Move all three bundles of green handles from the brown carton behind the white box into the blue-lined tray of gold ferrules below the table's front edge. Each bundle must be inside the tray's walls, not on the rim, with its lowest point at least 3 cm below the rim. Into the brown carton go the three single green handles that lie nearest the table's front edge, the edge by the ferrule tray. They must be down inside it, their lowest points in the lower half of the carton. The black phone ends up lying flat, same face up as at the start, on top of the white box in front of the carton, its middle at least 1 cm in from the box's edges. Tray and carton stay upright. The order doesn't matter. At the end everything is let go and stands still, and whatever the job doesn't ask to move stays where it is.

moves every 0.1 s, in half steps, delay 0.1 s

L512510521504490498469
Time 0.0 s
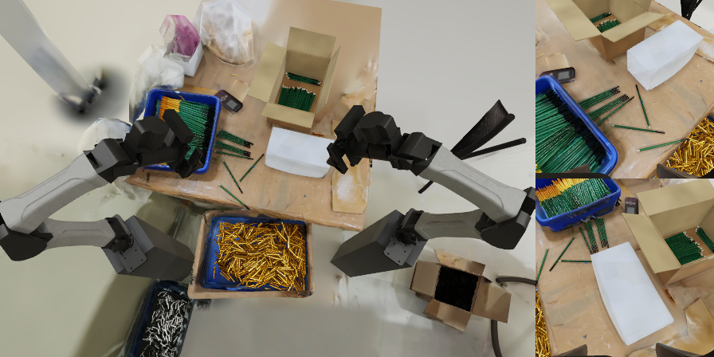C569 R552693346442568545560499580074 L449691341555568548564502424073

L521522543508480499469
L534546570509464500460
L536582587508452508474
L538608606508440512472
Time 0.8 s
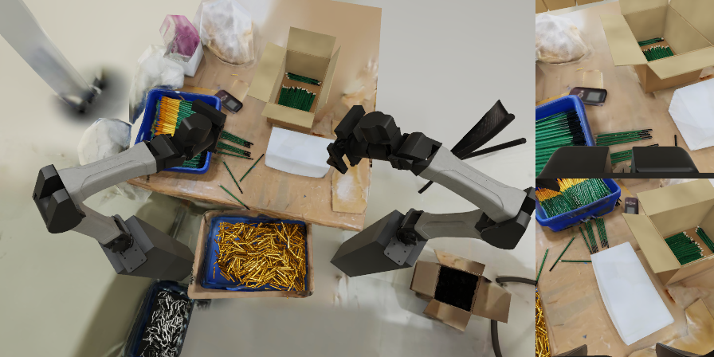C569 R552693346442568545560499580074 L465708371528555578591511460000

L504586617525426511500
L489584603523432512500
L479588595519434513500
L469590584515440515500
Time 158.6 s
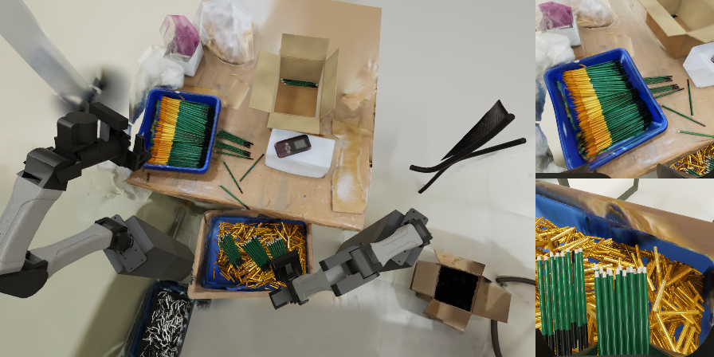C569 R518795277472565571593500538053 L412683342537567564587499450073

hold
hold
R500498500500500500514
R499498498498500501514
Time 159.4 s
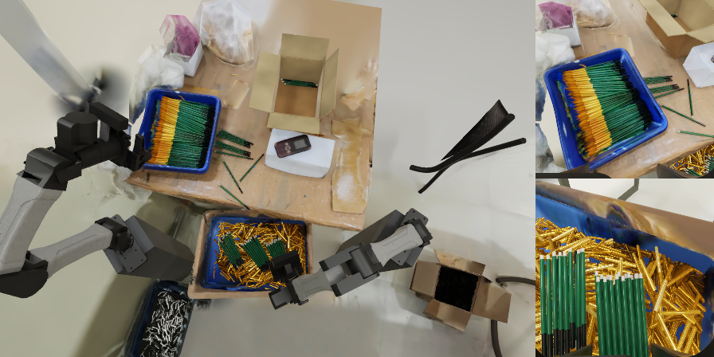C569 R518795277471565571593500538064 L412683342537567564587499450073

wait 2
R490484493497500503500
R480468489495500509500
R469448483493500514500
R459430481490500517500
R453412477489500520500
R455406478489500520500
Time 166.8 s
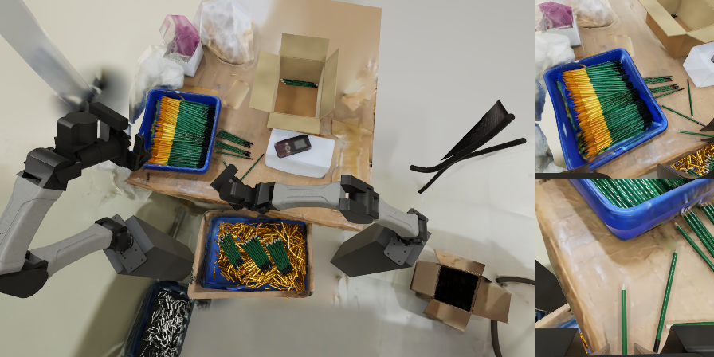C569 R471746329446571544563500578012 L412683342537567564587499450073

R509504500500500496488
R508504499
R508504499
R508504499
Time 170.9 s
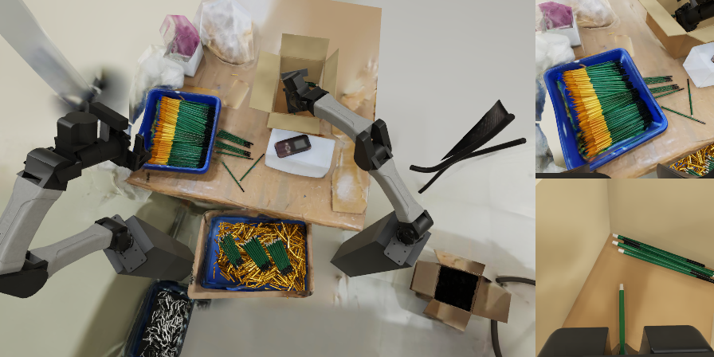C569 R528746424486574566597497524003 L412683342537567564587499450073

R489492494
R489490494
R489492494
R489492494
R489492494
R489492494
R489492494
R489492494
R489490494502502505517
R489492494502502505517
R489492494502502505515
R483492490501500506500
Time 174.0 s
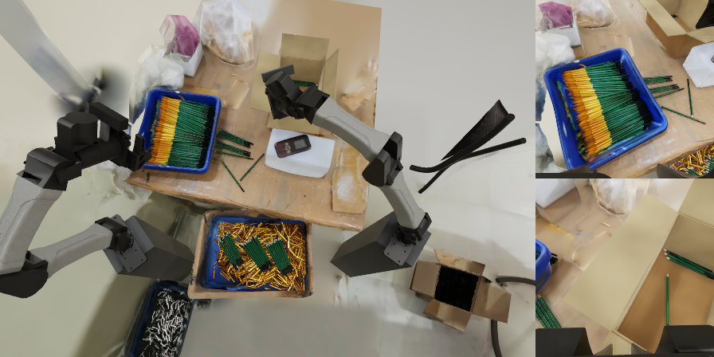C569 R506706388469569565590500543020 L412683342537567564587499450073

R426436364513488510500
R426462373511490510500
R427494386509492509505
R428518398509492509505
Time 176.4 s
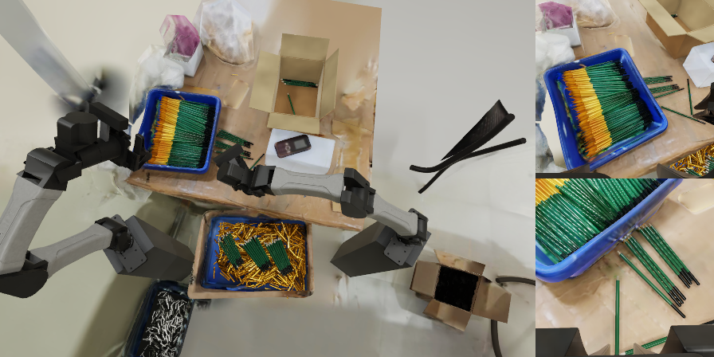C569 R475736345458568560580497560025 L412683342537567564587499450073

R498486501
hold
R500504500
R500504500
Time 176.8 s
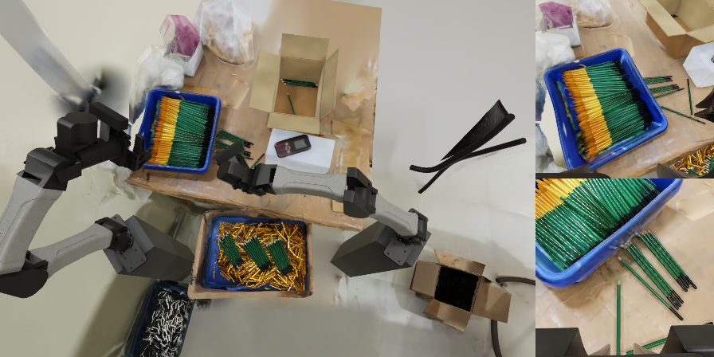C569 R474734345457567560580498560025 L412683342537567564587499450073

R500504500
R500504500
R500504500
R500504500
R500504500
R500504500
R500504500
R491516510
R481528522
R472542526502500499500
R475572528
R490596526499500487500
R501602526498500486500
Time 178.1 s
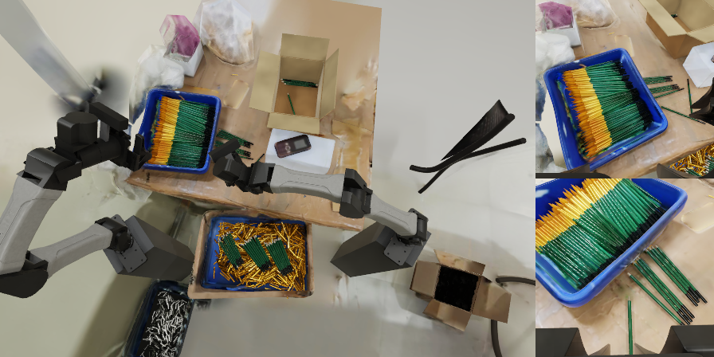C569 R468733347453563561581503559025 L412683342537567564587499450073

R504586520499500487500
R502566514500498489500
R501560513500498491500
R502564510500498491500
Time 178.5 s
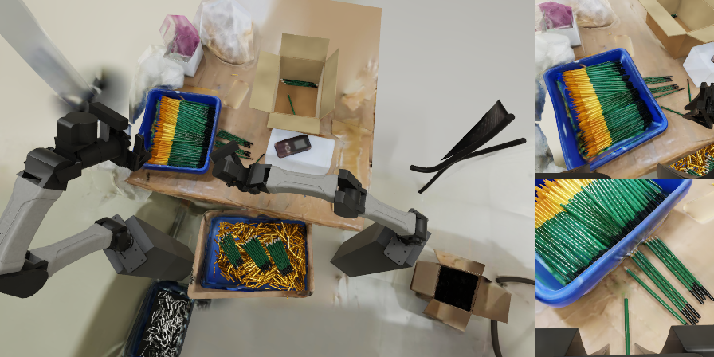C569 R468738349454564561581501559025 L412683342537567564587499450073

R504570509500498489500
R510576509499498487500
R512578508498498486500
R515576509498498486500
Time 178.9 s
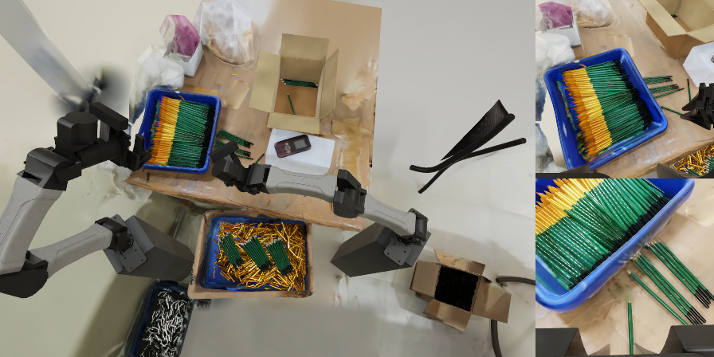C569 R466738349453563562581503559025 L412683342537567564587499450073

R518578507497498484500
R518578507497498484500
R520580506496498482500
R520578506496498482500
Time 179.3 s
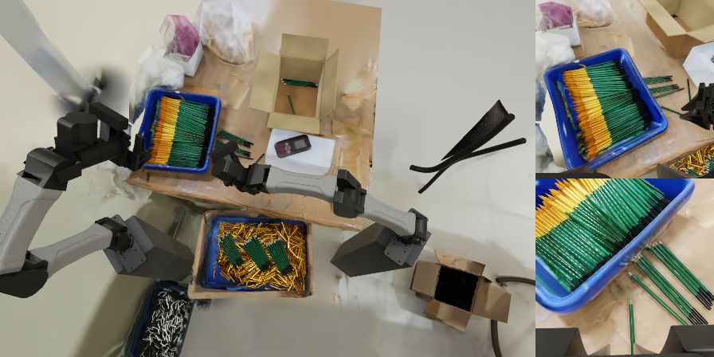C569 R466739349452563562581503559025 L412683342537567564587499450073

R518570505497498484500
R514548502499498487500
R508520499499498494500
R504506498
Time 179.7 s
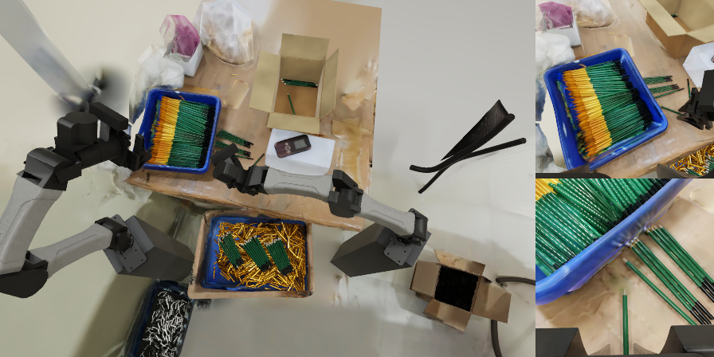C569 R468746350456566561581499559025 L412683342537567564587499450073

R504506498
R504506498
R504506498
R504506498
R504506498
R504506498
R504506498
R504506498
R504506498
R504504498
R504502498
R504502498499500498475
R502502499499500498475
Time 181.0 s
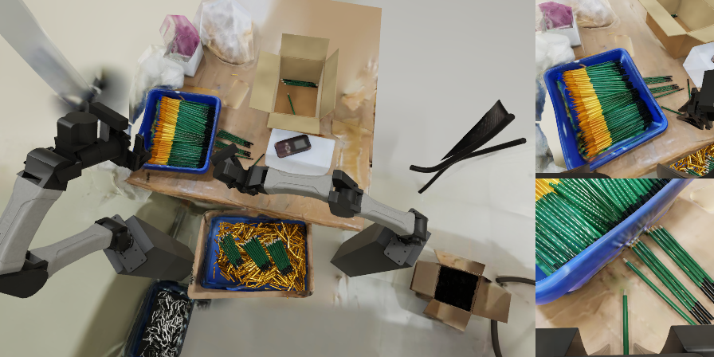C569 R468746350456566561580499560012 L412683342537567564587499450073

R504502500499502498489
hold
hold
hold
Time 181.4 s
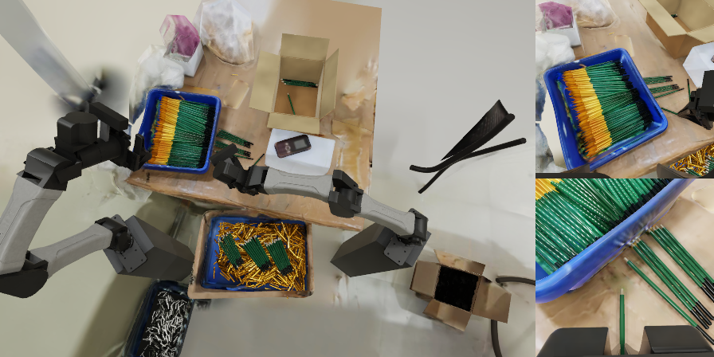C569 R468746350456566561580499560004 L412683342537567564587499450073

R497478503502502505497
R491454504503502512497
R493434503504502514497
R491414504505502515497
R495392504506502519497
R499370507505504522497
R506352513506506524497
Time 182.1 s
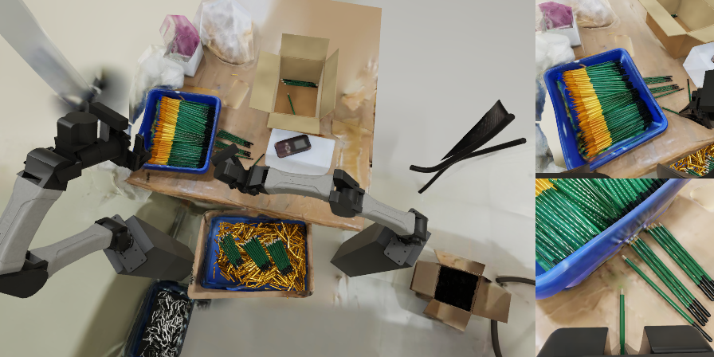C569 R470746350457567560580498560004 L412683342537567564587499450073

R509334520508508527497
R524322529510512526497
R535316535510514526497
R548314544511518524497
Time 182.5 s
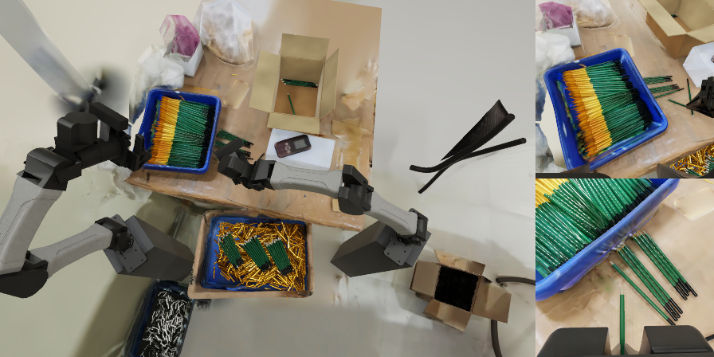C569 R476735352459567561582497558004 L412683342537567564587499450073

R559314553511520524497
R570310569510522522497
R581306580512524521497
R586308595512524523497
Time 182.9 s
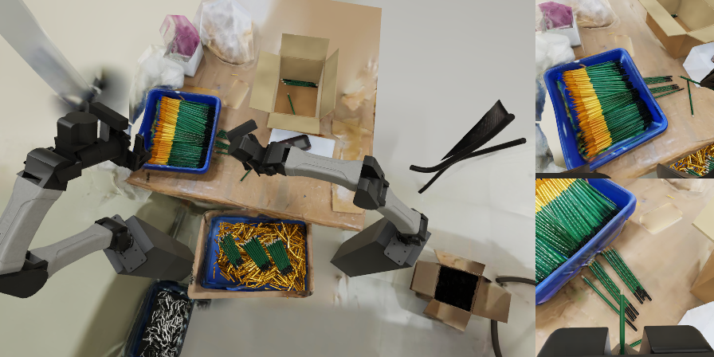C569 R490720361467569564586494550004 L412683342537567564587499450073

R583306608514522527497
R583312618517518528497
R585322622517512528497
R586348624516508526497
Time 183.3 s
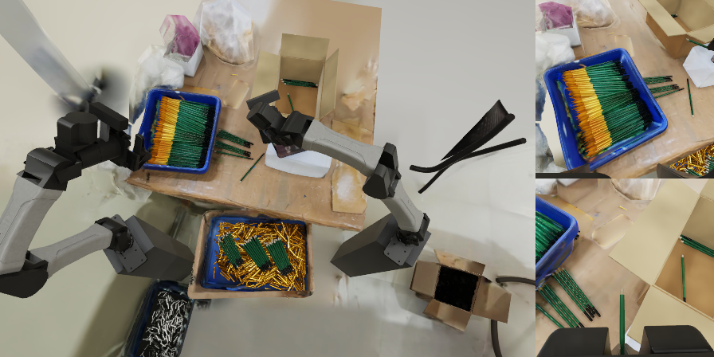C569 R504708378473570567591496540004 L412683342537567564587499450073

R596372637517510519497
R610412659520516511497
R616448672519520504497
R589494651513518499497
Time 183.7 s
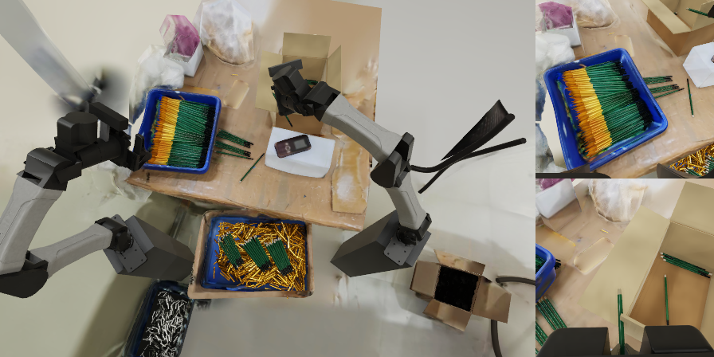C569 R520701400474568569594501534004 L412683342537567564587499450073

R549524629511512500497
R517552593505508502497
R496564565503506503497
R488558547505508506497
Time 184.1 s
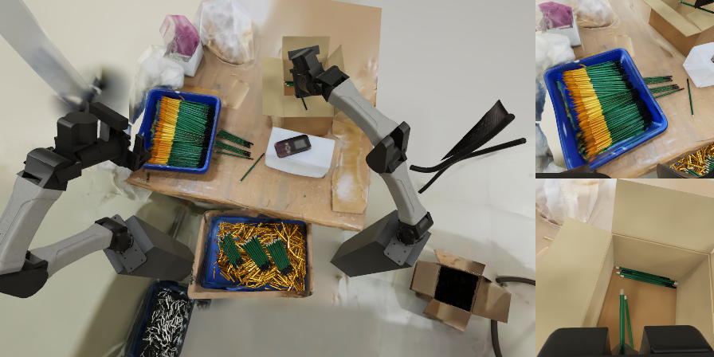C569 R531716418485572568597496525004 L412683342537567564587499450073

R488552538506512508496
R498564525501514506496
R507582515495516504497
R508602508494514501497
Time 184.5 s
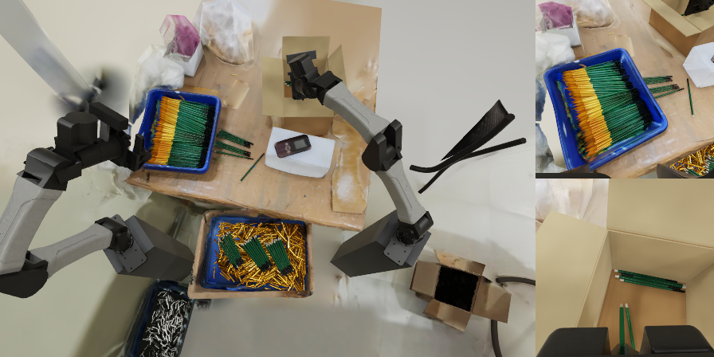C569 R530722423485568572598500521004 L412683342537567564587499450073

R510620498489512496497
R500500500500500500497
R500500500
hold
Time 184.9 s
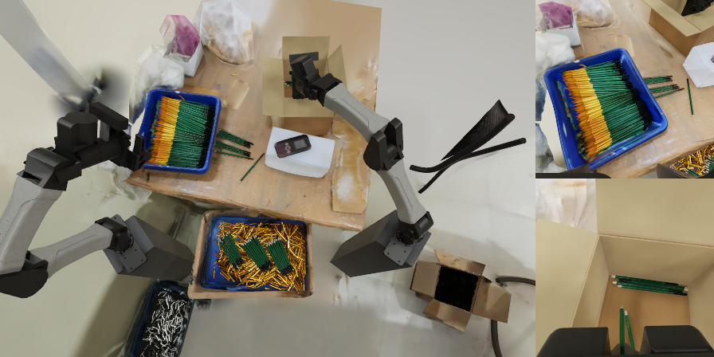C569 R530723425485567573598502519004 L412683342537567564587499450073

hold
hold
hold
R500500500
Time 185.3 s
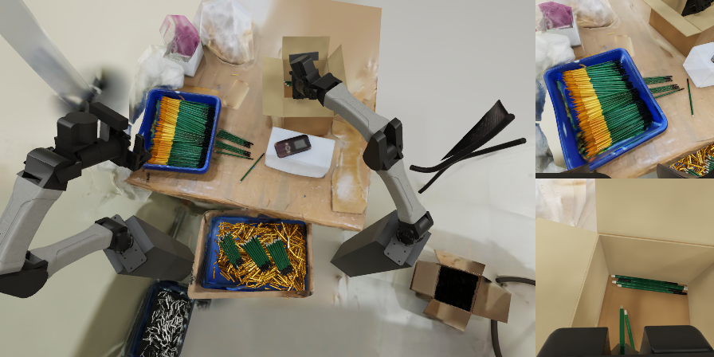C569 R530723425485567573598502519004 L412683342537567564587499450073

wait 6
R500480500503500503497
R500460500507500506497
R502432499510500509497
R501406497514500511497
R503378497517500514497
R504350494522500519497
R504330494525502522497
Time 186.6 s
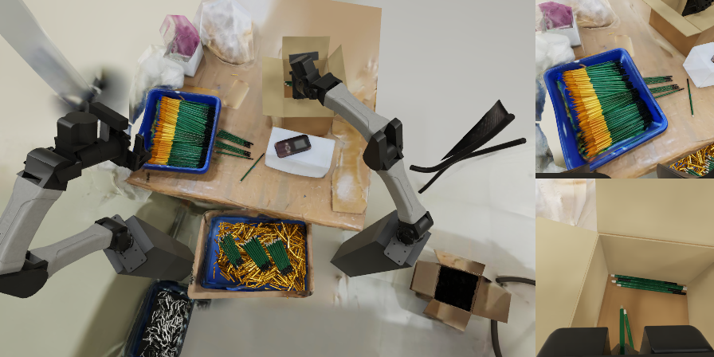C569 R531722424485567572598501519004 L412683342537567564587499450073

R502314495529502526497
R501336497526502524497
R501364497522502521497
R499390498519502518497
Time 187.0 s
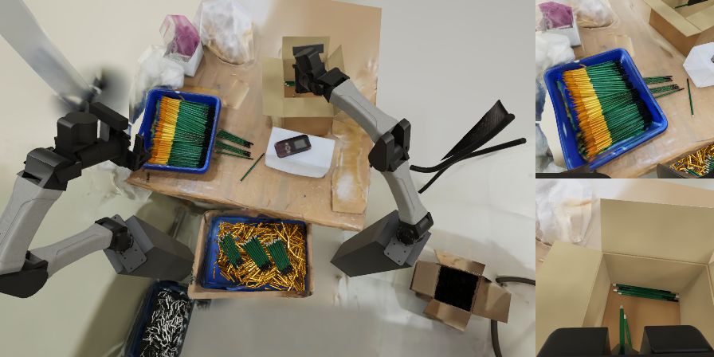C569 R531711424482563576598504520004 L412683342537567564587499450073

R497402499516502517497
R497402499516502517497
R498402501516502517497
R497404499516502517497
R498412501515502515497
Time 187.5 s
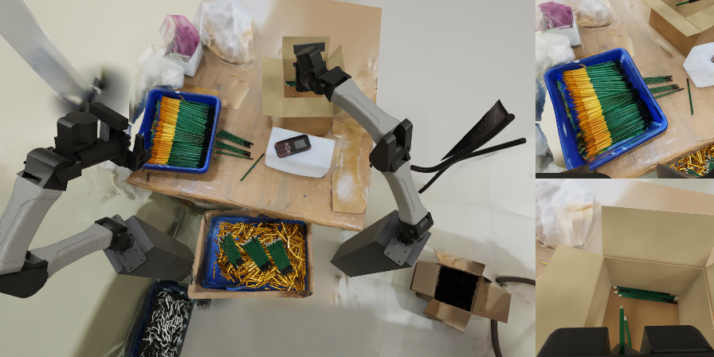C569 R531707424481561577598505520004 L412683342537567564587499450073

R499434498512502512497
R499470498505502506497
R500504500
R498526501
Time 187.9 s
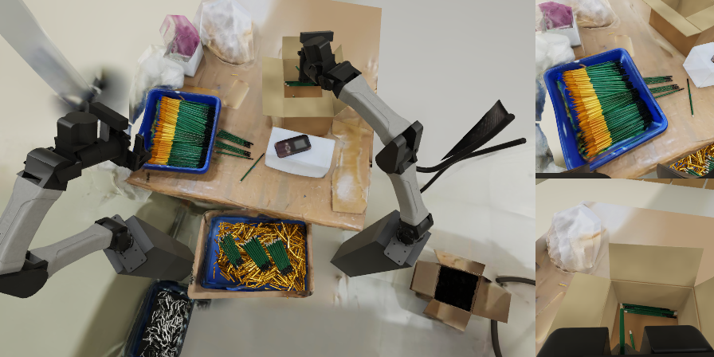C569 R531695424478553582597510520004 L412683342537567564587499450073

R498528501495502498497
R498526501495500498497
R500526500496500495497
R500526500496500495497
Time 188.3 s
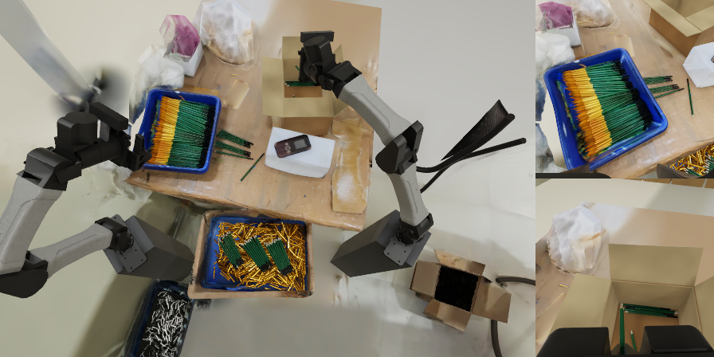C569 R531695424478553582597511520004 L412683342537567564587499450073

R500526500496500495497
R498524501
R499524503
R499516503
hold
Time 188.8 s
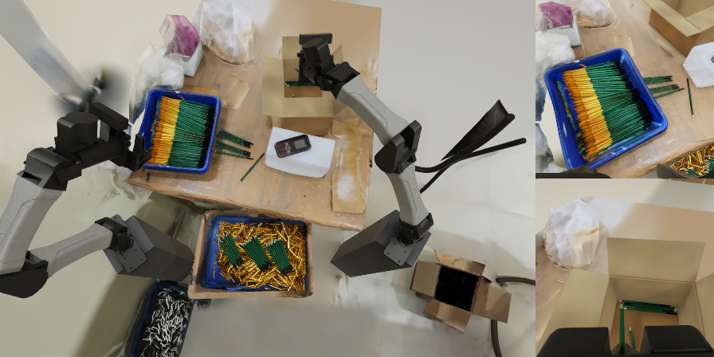C569 R531700424479556580598509519004 L412683342537567564587499450073

R500490500
R500488500
R500488500
R500488500
R501490502
R501490502
R500490500
R500490500
R500490500
R502478490501496502497
R505466478500492500497
R510456463498482496497
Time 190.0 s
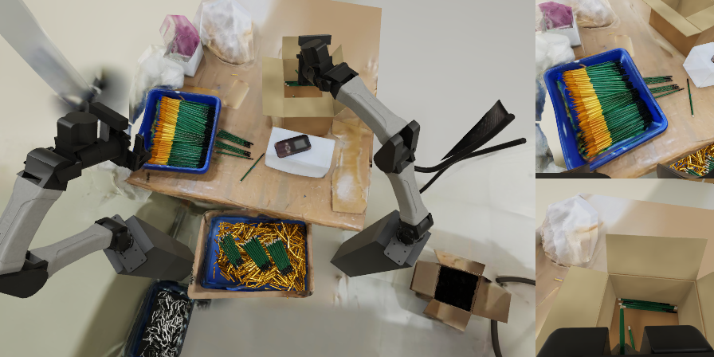C569 R531700424480557580598508519004 L412683342537567564587499450073

R511444451498470496497
R512436442498462496497
R513440440498458496497
R517456440498458495497
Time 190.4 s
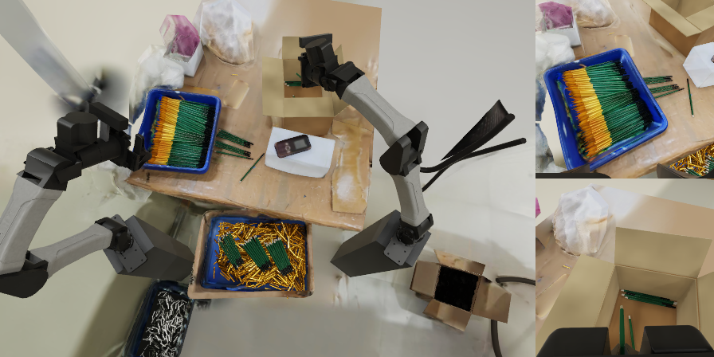C569 R532695417470559575594506533004 L412683342537567564587499450073

R519474439496456491497
R521490438496456491497
R519498435496456491497
R517500435497456493497
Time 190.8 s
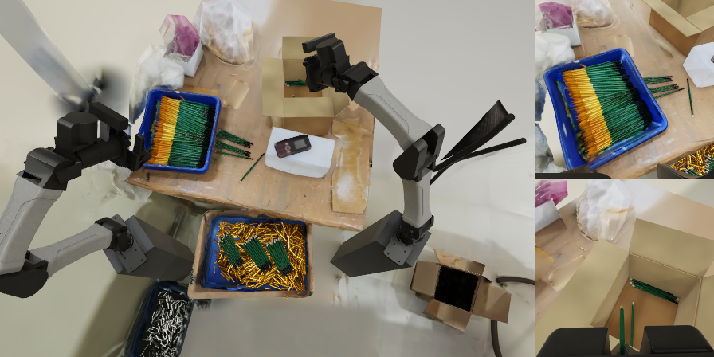C569 R536695408461565566587502549004 L412683342537567564587499450073

R514498439499456494497
R512504449503462497497
R511512456504468498497
R509506470502478499497
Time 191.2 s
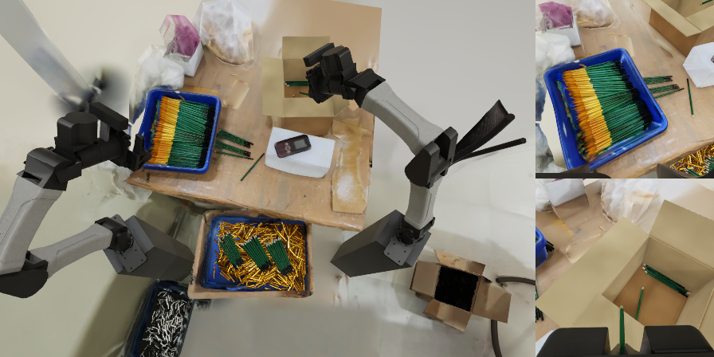C569 R537698400452567557577500564004 L412683342537567564587499450073

R507498482500486500497
R506486489503490503497
R507486490503494503497
R508486492502496504497
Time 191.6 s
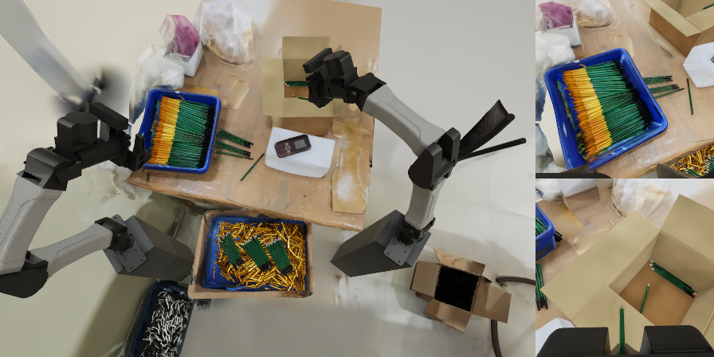C569 R537700399451568554574500567004 L412683342537567564587499450073

R508482492
R506482495
R505488496
R501496497
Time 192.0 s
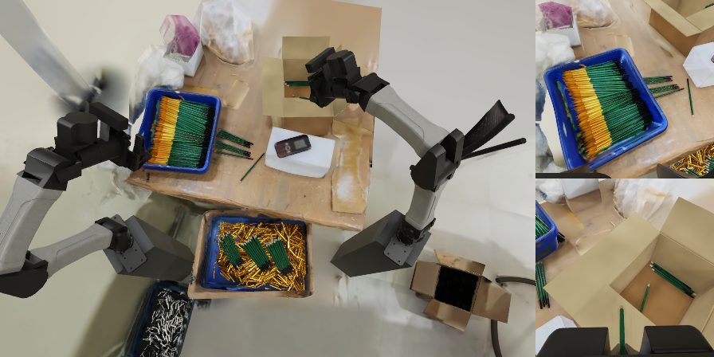C569 R538697398449567555573500568004 L412683342537567564587499450073

R499504498
R500508500
R500506500
R500506500
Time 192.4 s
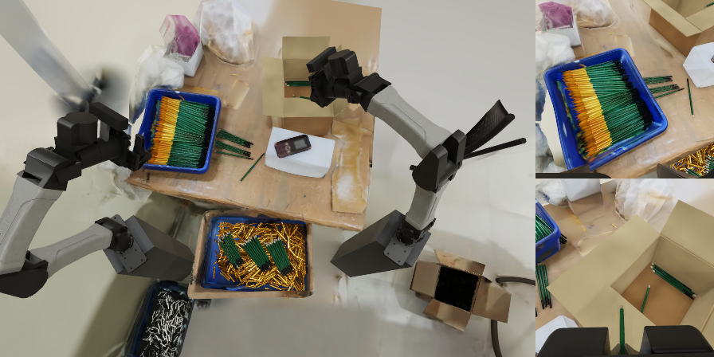C569 R538697398448566554573500569004 L412683342537567564587499450073

R498504501
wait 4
R499512503
R499522503
R500532500
R503538497
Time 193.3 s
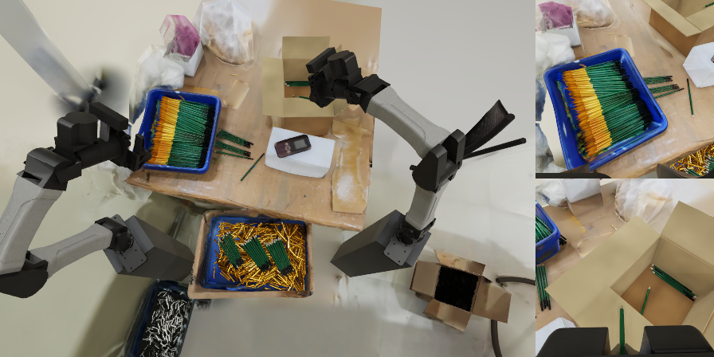C569 R538699398448566555573500569004 L412683342537567564587499450073

R506532493497500497497
R509528490496498495497
R510522489496500495497
R510520489496500495497
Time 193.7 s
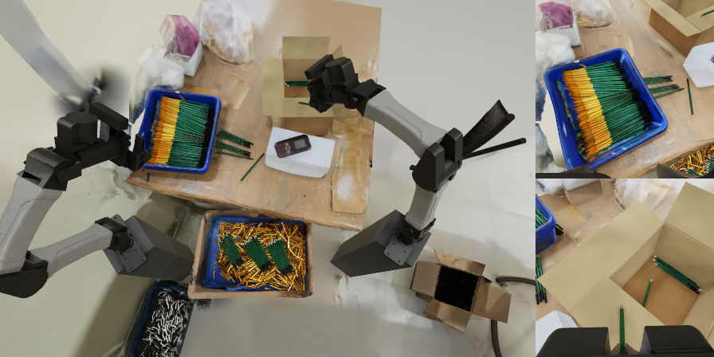C569 R538704397449568553573501569004 L412683342537567564587499450073

R514528487492500492497
R515536485491500491497
R515542485488500488497
R517550484487500486497
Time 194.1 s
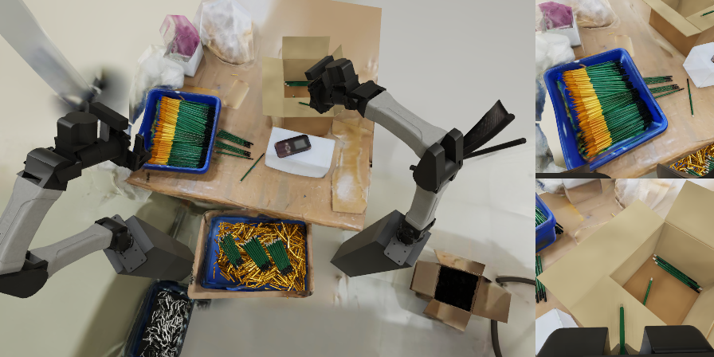C569 R539705397450568553573501569004 L412683342537567564587499450073

R515554485485500485497
R512560488485500485497
R511554491485500487497
R506548495489500490497
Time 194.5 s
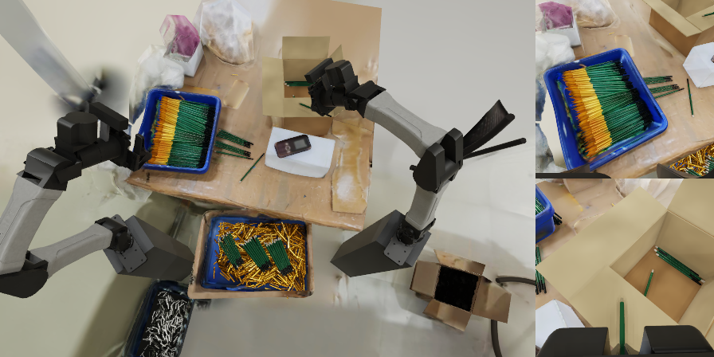C569 R540707395452572550572501569004 L412683342537567564587499450073

R505546498491500489497
R505542498491500491497
R505542498491500491497
R504542498491500491497
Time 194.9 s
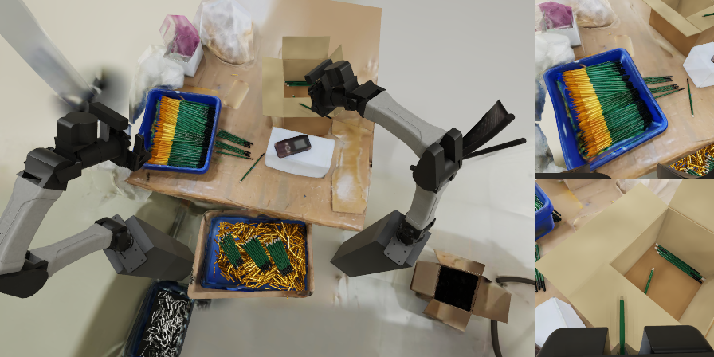C569 R541708395452573549572501569004 L412683342537567564587499450073

R504538498492500492497
R500524500496500495497
R500506500
hold
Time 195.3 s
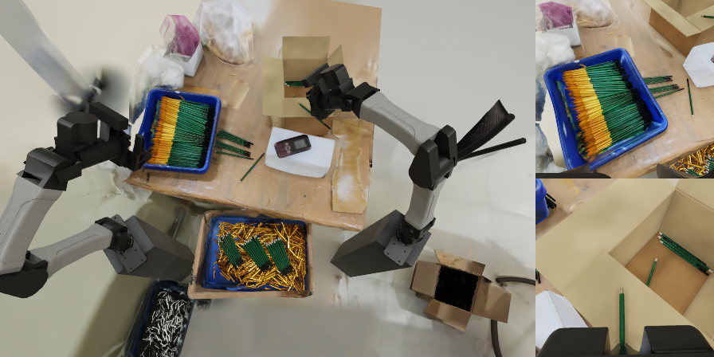C569 R541714394455576546572501569004 L412683342537567564587499450073

R500496500
R500496500
R500496500
R500496500
R500496500
R500496500
R500496500
hold
R500496500
R502480499503500503497
R501466497506500504497
R502448499510500507497
R504430498513502510497
R503416507516504512497
R502404514518506516497
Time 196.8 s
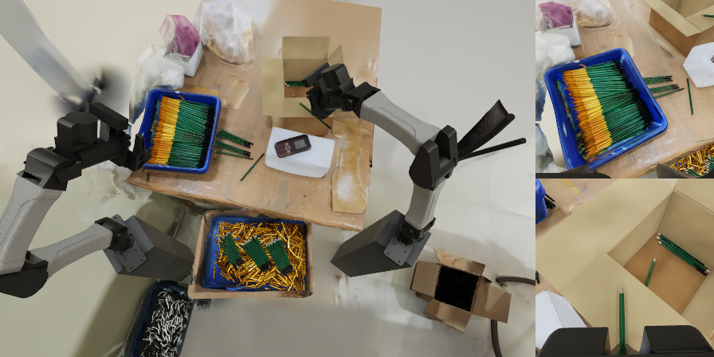C569 R541711395455575548573500569004 L412683342537567564587499450073

R500410529518510516497
R497414543519514518497
R495416557520518520497
R495426563519522518497
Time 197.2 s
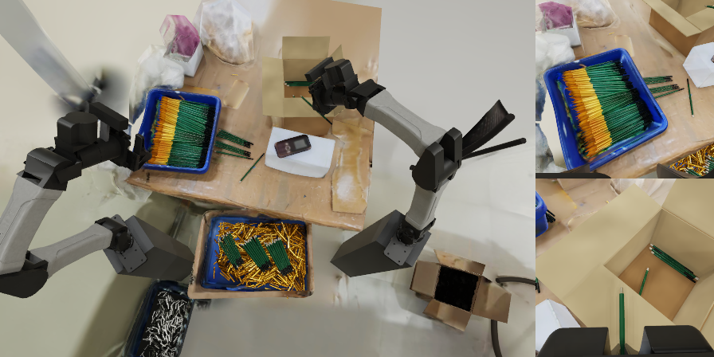C569 R541706397454571553574499567004 L412683342537567564587499450073

R493440569516522517497
R492460569513522514497
R493476569510522513497
R496480570510522513497
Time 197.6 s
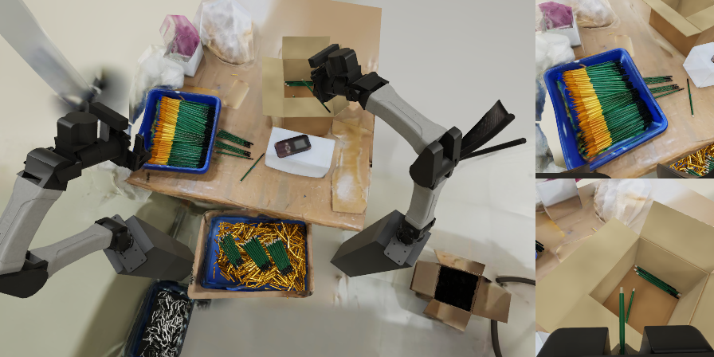C569 R541699407456564563581497559004 L412683342537567564587499450073

R496476570510522513497
R496470570513520514497
R497470571513520514497
R496474570513518514497
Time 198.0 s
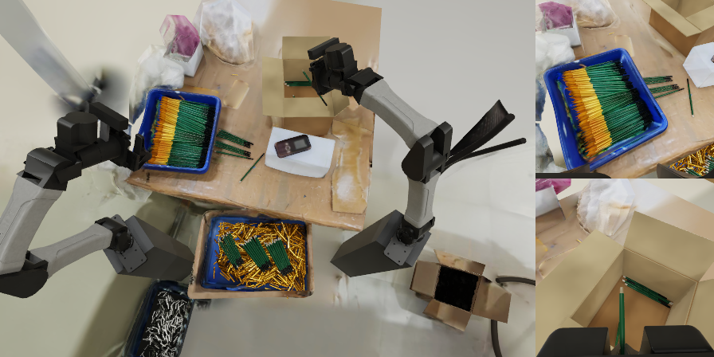C569 R540699416460560569586497552004 L412683342537567564587499450073

R496478570512518512497
R498482569512518512497
R498484569511518510497
R500486568509516511497
